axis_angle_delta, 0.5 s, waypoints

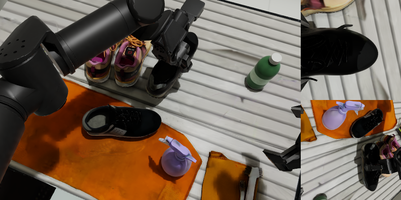R 374 -187 265, 19 54 -82, 94 -34 0, 106. L 545 81 100, 17 -3 -98, -23 -97 -1, 77. Camera 163 16 826, 32 11 -94, 33 -94 0

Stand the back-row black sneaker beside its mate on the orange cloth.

right position: 0.0 0.0 0.0; gripper: 10.6
left position: -0.5 0.1 7.7; rotation: -0.19 -0.48 -0.85 12.6; gripper: 3.7
